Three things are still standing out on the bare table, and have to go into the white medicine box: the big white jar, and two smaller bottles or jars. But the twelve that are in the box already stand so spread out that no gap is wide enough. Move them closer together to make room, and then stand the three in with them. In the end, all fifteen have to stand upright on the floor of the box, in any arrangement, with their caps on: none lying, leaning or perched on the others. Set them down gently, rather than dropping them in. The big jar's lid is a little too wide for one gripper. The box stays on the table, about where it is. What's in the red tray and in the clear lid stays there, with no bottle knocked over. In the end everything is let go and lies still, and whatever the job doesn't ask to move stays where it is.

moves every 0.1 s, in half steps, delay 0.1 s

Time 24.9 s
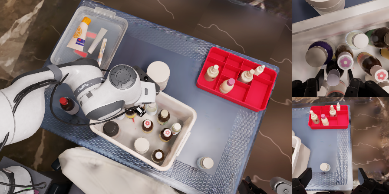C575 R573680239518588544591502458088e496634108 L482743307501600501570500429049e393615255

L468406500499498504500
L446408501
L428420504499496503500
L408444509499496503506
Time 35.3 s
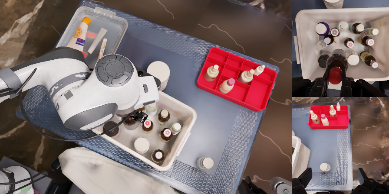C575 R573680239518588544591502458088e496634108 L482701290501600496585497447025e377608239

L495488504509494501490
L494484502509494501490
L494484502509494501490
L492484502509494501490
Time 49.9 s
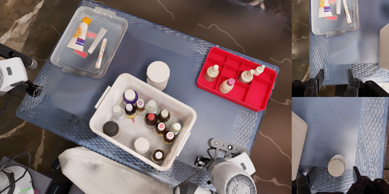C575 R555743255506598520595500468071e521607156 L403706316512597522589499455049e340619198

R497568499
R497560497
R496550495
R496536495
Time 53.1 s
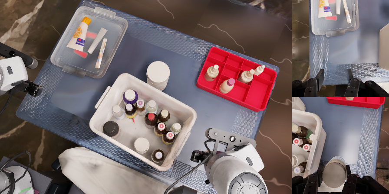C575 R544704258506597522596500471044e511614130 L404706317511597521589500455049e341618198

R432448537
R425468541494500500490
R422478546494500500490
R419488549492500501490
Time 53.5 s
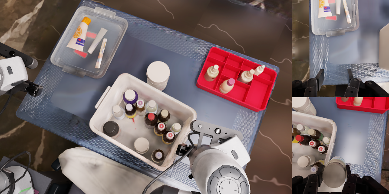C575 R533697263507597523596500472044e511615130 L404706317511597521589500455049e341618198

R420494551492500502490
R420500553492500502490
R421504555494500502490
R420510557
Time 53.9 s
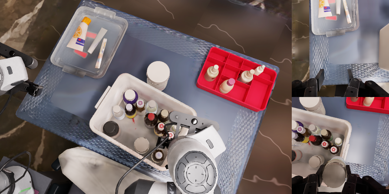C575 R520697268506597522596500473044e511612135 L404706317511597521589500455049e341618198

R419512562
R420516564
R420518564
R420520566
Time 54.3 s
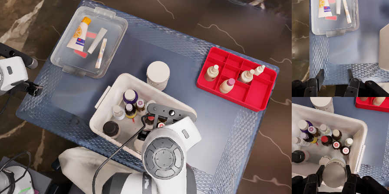C575 R507700273507598521596499473044e511610142 L404706317511597521589499455049e341618198

R420522566
R424524564498500501490
R432524562
R451520556
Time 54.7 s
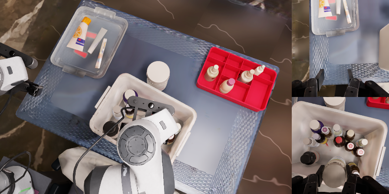C575 R494704278505598520596501473044e511608150 L404706317511597521589500455049e341618198

R466518551
R477518547
R485516545
R488514542
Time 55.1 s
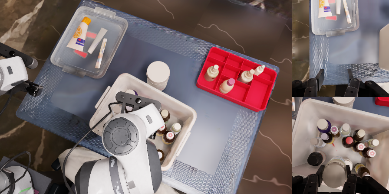C575 R487708282504598520596501473044e512608158 L404706317511597521589500455049e341618198

R491510538
R499504536
R503502535
R503504535
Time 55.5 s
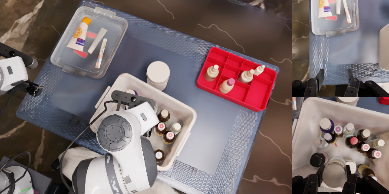C575 R484711283504598519596501473044e512607161 L404706317511597521589500455049e341618198

R502506533
R502508533
R506504532
R508498531
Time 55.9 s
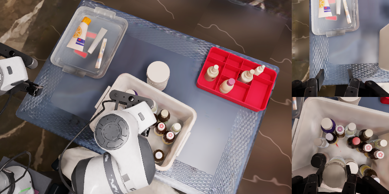C575 R482713284504598519596501473044e512607163 L404706317511597522589500455049e341618198

R512494530
R512492530
R514492529
R514494529
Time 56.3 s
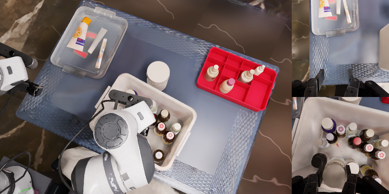C575 R482713285504598519596501473044e512607164 L404706317511597522589500455049e341618198

R512496524
R507498517
R502500508
hold
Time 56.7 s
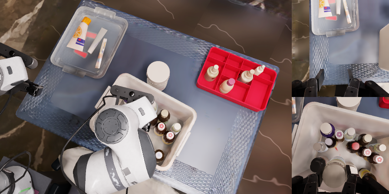C575 R483712288506598520596500473044e513607167 L404706317511597522589500455049e341618198

hold
R501498496
R503498495
R503498495
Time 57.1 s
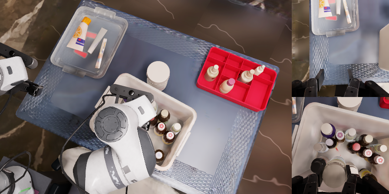C575 R483713288506598520596500473044e513607167 L404706317511597522589500455049e341618198

R503498495
R503498495
R503498495
R503498495
R503498495
R503498495
R503500495
R503500495
R501502497
R501502497
hold
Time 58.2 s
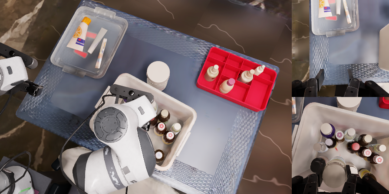C575 R483712288506598520596499473044e513607167 L404706317511597522589500455049e341618198

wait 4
R499508503501498502490
R499518504
R497532505
R497546509
R495556512
R492564515
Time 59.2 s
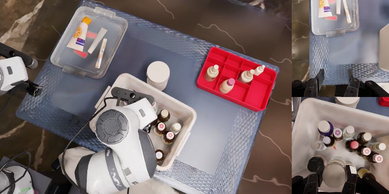C575 R484716287507598519596499473044e513607168 L404706317511597522589500455049e341618198

R490566516
R490566516
R490564516
R490564516
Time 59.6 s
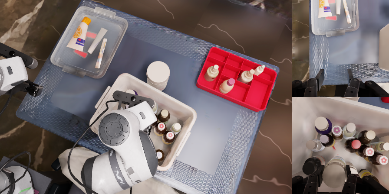C575 R485724287507598519596498474044e514608172 L404706317511597522589499455049e341618198

R490564516
R490564516
R490564516
R488564514
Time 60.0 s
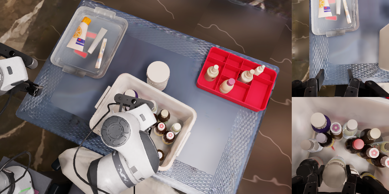C575 R485732287507598519596498474044e515608178 L404706317511597522589499455049e341618198

R488566514
R487566513
R487566513
R487566513
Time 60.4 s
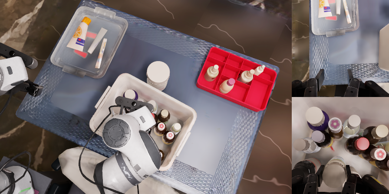C575 R485740287508598519596497474044e517610184 L404706317511597522589499455049e341618198

R489560512
R491556511
R491548511
R490542509
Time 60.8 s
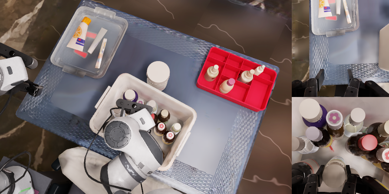C575 R485748287508598519596498474044e519611190 L404706317511597522589499455049e341618198

R496530506
R498520501
R507512496
R515510493501498502490
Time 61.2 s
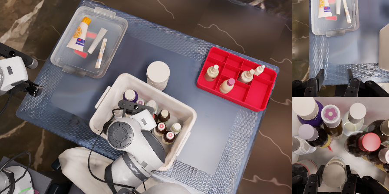C575 R486751287507598519596498473044e520612193 L404706317511597522589499455049e341618198

R522506491
R530502488
R534500489
R537498486
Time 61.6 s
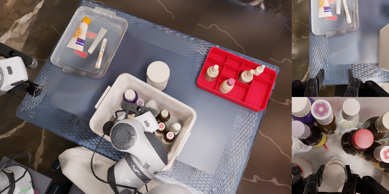C575 R489752285508598518596497473044e520612193 L404706317511597522589499455049e341618198

R537498484
R536498482
R534498483
R531498486
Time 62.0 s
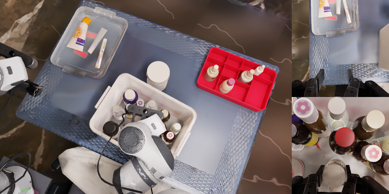C575 R494752283508598518596497473044e521611190 L404706317511597522589499455049e341618198

R525498488
R520500489
R517502493
R515504493
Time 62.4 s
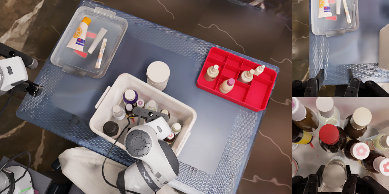C575 R498753281509598518596497473044e521610188 L404706317511597522589499455049e341618198

R515506493
R513506494
R508504498
hold
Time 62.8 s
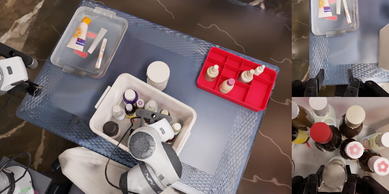C575 R501753280508598518596497473044e521610187 L404706317511597522589499455049e341618198

hold
hold
hold
hold
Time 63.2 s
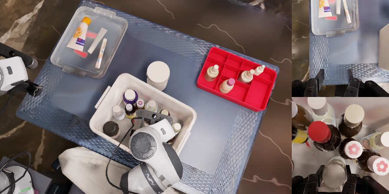C575 R501754280508598519596497474044e521610187 L404706317511597522589499455049e341618198

hold
hold
hold
hold
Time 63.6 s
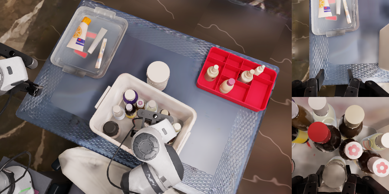C575 R501753280506598519597499474044e521610187 L404706317511597522589499455049e341618198

hold
R499506498
R499510498
R500510500499500498514
R500510500499500498512
R499506503499500498512
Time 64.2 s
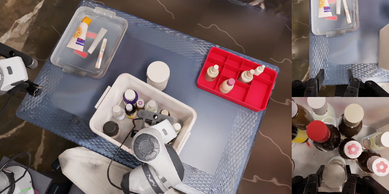C575 R501754279506598519597499474048e521610187 L404706317511597522589499455049e341618198

R499502503499500498505
R499490503
R499480503
R499460503
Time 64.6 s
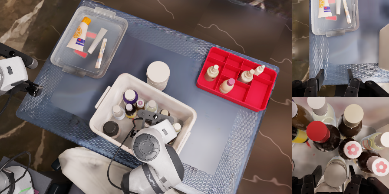C575 R501753280506598520597499474056e521610186 L404706317511597522589499455049e341618198

R498444501
R498418507496510499500
R498398513492518501500
R500400534492522501500
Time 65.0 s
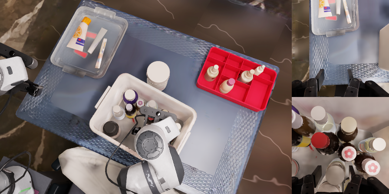C575 R502746282505598520596501471056e519609180 L404706317511597522589499455049e341618198

R501412550490524501500
R506436565488524502533
R510456577487526504533
R515470586487528506530
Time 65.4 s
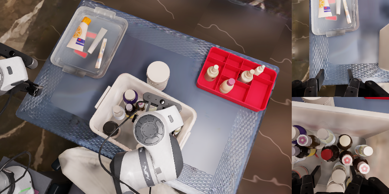C575 R504731288507598519592501462064e517608175 L404706317511597522589499455049e341618198

R515478592485528507521
R517484598485528507512
R520484601487528504500
R523488604486528502500
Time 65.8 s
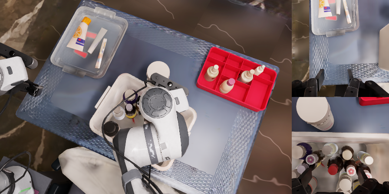C575 R506724300505599515587503451088e520609183 L404706317511597522589499455049e341618198

R523494604485528500500
R524506606485528500500
R524518608486528502500
R525530610486528502500
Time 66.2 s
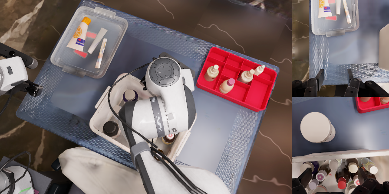C575 R509721313503599511581504441088e525613194 L404706317511597522589499455049e341618198

R525538610485528500500
R524544608487528500500
R522546608487528498500
R523550604487528498500
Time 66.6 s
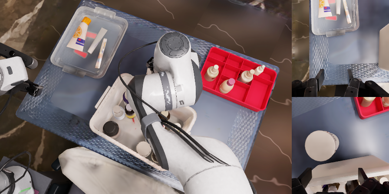C575 R512723327500600508573505432088e529620208 L404706317511597522589499455049e341618198

R522548596487528498500
R519544580488524495500
R519546565488522495500
R517546551489520493500
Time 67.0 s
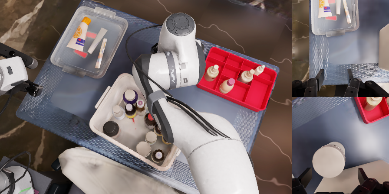C575 R515726339498600505566505425088e531629219 L404706317511597522589499455049e341618198

R515544541489518493500
R515542535491516492500
R516538529491514492500
R514532518491512492500
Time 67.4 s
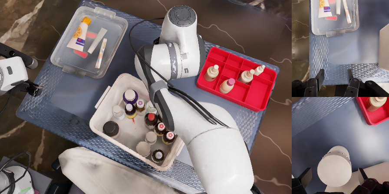C575 R515730344497600504562505422088e531635225 L404706317511597522589499455049e341618198

R515532514491512490500
R514534512493510490500
R514538512493510490500
R514540510493510490500
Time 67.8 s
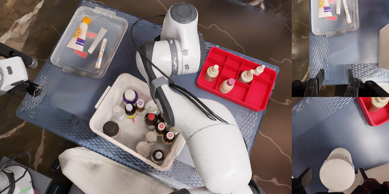C575 R516731347496600503560505421088e531638227 L404706317511597522589499455049e341618198

R513536506493510490500
R514530504493508490500
R513526502493508490500
R513522500493508490500
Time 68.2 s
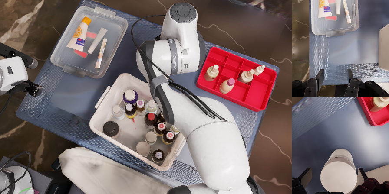C575 R516733348496600503560505420088e531640229 L404706317511597522589499455049e341618198

R514522498493508490500
R514524498493508490500
R510522499493506492500
R505516503496504495500
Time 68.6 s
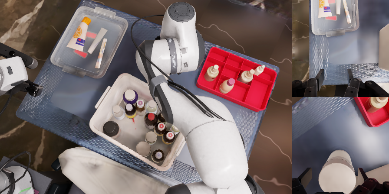C575 R517734348499600501558501419088e531641230 L404706317511597522589499455049e341618198

R503508503
hold
R502496499
R501494497
